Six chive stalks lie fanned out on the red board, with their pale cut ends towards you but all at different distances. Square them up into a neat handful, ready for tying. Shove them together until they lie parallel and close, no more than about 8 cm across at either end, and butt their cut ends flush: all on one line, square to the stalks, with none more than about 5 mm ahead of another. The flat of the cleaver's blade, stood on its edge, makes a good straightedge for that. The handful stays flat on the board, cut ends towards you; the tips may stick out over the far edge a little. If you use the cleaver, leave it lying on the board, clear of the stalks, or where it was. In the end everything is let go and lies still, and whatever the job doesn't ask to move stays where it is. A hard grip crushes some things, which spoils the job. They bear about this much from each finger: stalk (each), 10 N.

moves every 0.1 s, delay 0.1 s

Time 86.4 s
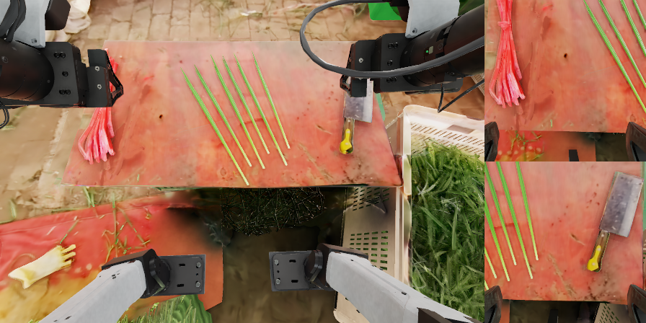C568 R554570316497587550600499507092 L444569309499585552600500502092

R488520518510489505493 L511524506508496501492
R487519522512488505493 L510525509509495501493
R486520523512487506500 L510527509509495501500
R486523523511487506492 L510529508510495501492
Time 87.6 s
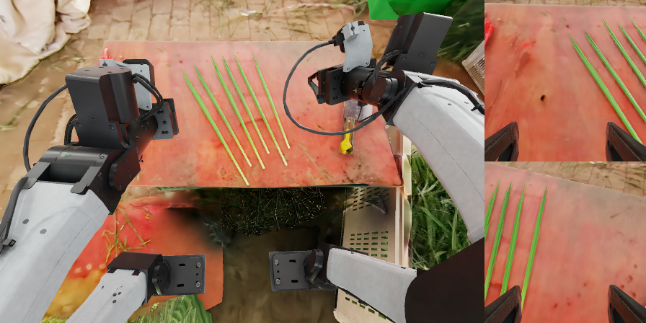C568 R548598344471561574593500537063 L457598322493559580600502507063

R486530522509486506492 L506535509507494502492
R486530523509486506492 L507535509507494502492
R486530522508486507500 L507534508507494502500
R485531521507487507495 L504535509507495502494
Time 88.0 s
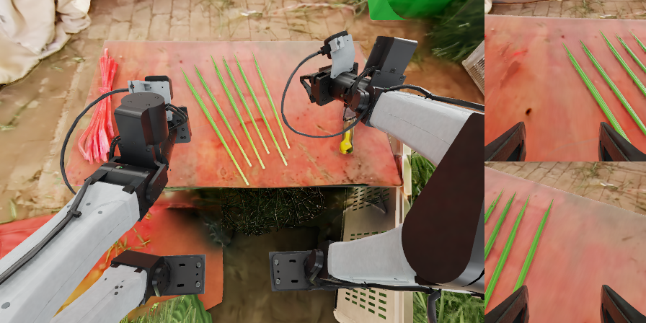C568 R546608354460550577588498547054 L461607327491548587600502509055

R485529520507488506495 L502534510505495502494
R485524519506489505500 L501533509503495502500
R488513514505491504500 L501523506502496502500
R489505515504494503500 L498519506500497501500
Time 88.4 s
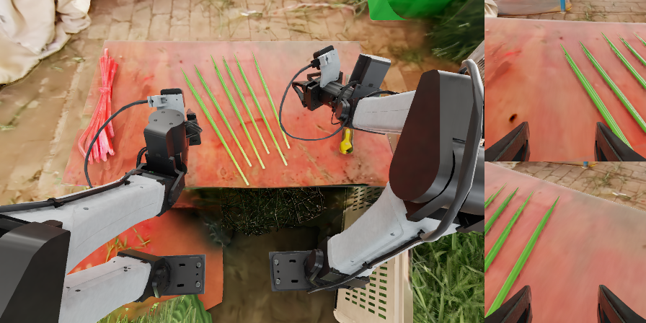C568 R544621360452545576584499554050 L463617332488541590599502513049

R489498517506495502500 L497514507
R488498518505495502500 L497513509
R486501515503495502500 L498509510
R487499513503496502500 L498504511502499500500
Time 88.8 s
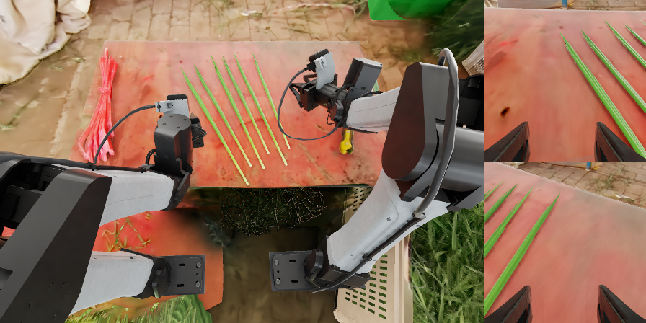C568 R543625363451543576583499555050 L463624333486542590599504513049

R488496513504496502500 L498500512503499500500
R490496513503497502500 L498498513504499500500
R490497513503497502500 L498499513503499500500
R490498513503497502500 L498500513
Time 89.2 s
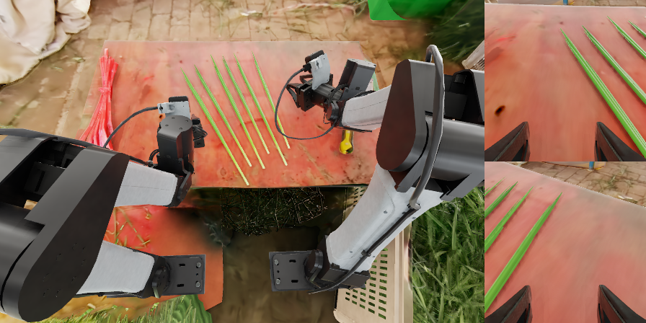C568 R541627365449542575582498557050 L463627334486542590599503514049

R491496511502498502500 L498497511
R492494509502498502500 L499494510503500500500
R493492509503498502500 L499493509504500500500
R494491509503498502500 L500493508503500500500
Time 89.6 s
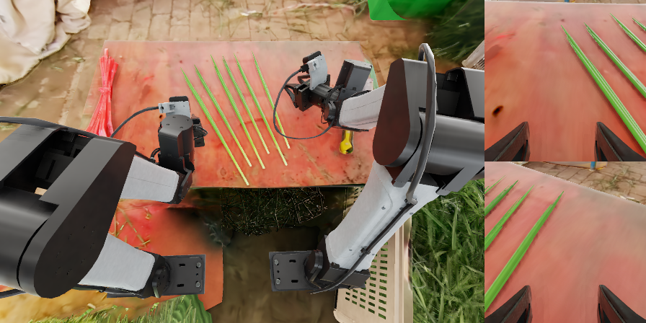C568 R540628366449542575582498557050 L463628335485542590599503515049

R494492508502498502500 L500495507
R494492508502498502500 L500494507
R494494506502498502500 L500496506
R495497502 L500498503
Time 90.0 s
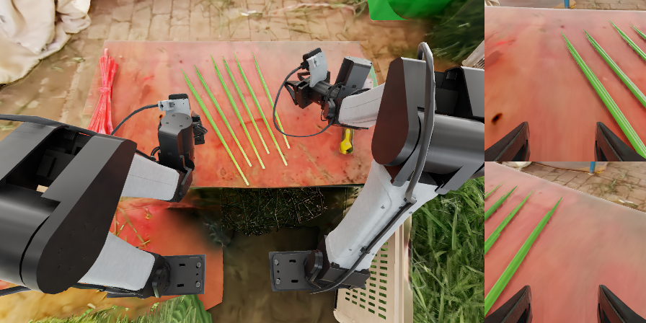C568 R540627368449541576582497557050 L463627337485540590599503515049

R497499500
R498499500
hold
hold
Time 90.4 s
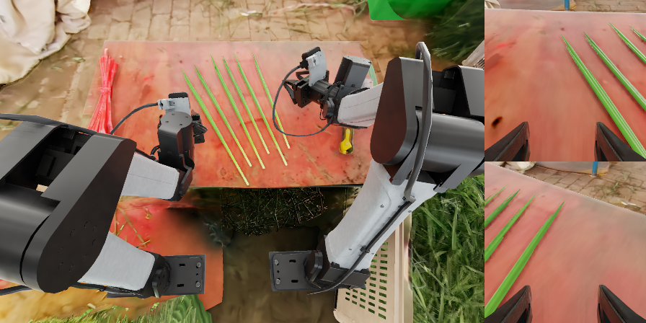C568 R539626368447539575581498558050 L463626337485540591599503515049

hold
hold
R499503502 L499504502
R499507504 L498508504
R496517508 L497516509
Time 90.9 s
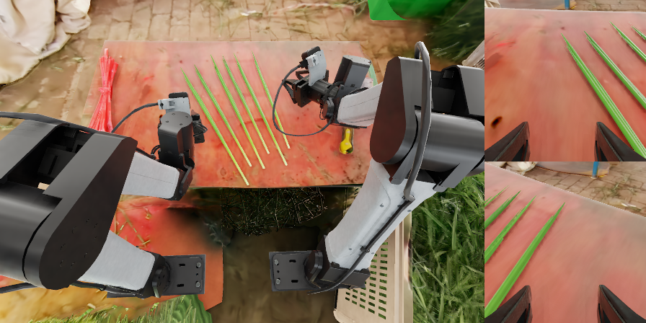C568 R538626369447539575581498559050 L462627338485540590599504515049

R495525511 L497521513
R493528510 L499523513
R492527508 L501522512
R490519504498502499500 L508515511
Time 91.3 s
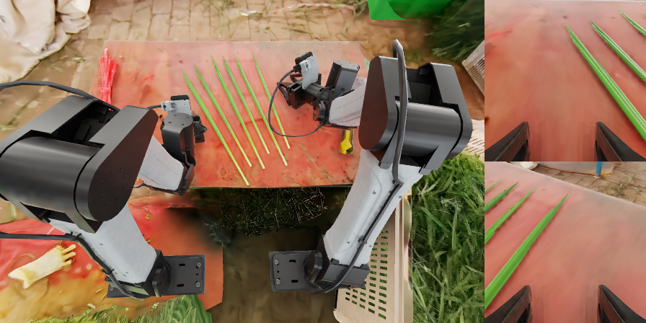C568 R536633372445538574580498560050 L461634341484540590599504516049

R488513501499503499500 L513510511
R481511494498504498500 L523510508
R475512487497504499500 L531510508
R472514481495504499500 L537509508
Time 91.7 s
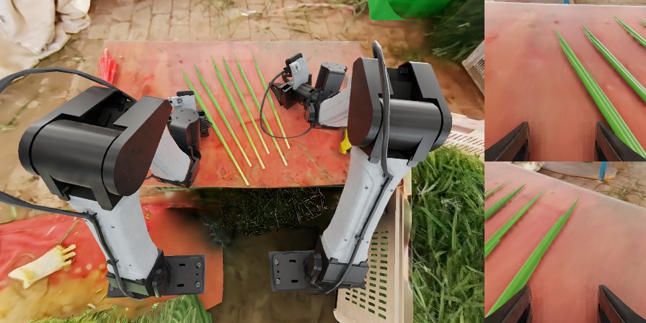C568 R529635373444535575579496561050 L465636348485537592599503515049

R471514477494505499500 L536510507
R473515476494505498500 L533510506
R474514477494505497500 L530510505
R483514480494505497500 L523510502
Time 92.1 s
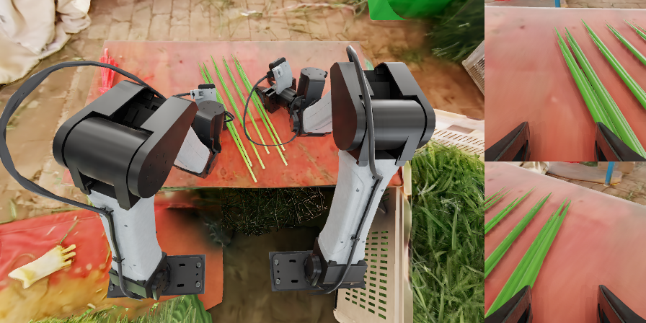C568 R517635369443534575579497562049 L478636353486537592599503514049

R490514483494505496500 L517510499
R497513486495505496500 L511510496
R500513487496504496500 L508510496
R504513488496504496500 L504509494
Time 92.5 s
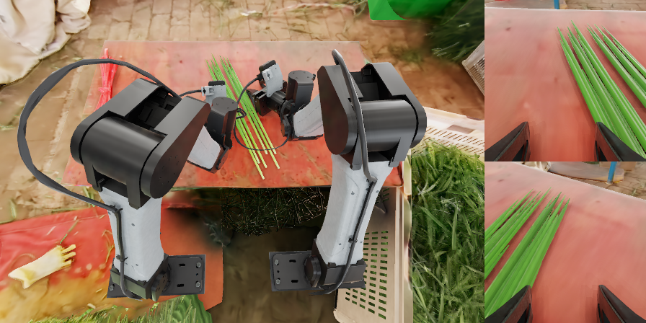C568 R512635367444535575580498561049 L482636355485537592599503515049

R506513489496503496500 L500508492
R508513490495503496500 L495501488497503500500
R510513491495503496500 L491494484497504500500
R510512491496503496500 L493494483498504500500
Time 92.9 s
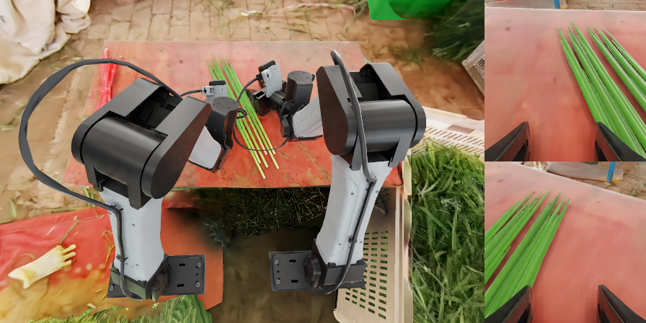C568 R512635367444535575580498560049 L483636354486538591599503514049

R510512492496503496500 L495489486499506500500
R510512491496503496500 L497484488500507500500
R510512492496503496500 L498480488500507500500
R510512492496503496500 L499481490501506500500
